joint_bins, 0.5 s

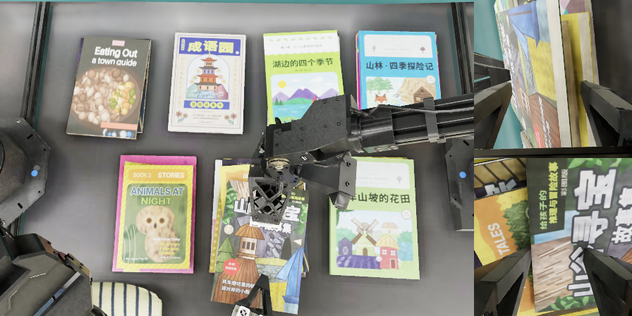R joints 1 20 9 -172 -60 5, -41 -36 74, -12 2 -99, -98 13 12, 40. L joints -42 60 -36 62 97 -30, -200 -27 61, 85 -37 -37, -34 13 -93, 53. Camera -169 0 809, 25 2 -97, 2 -100 -2

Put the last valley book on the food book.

125 122 129 129 122 126 167 123 137 119 152 146 126 126
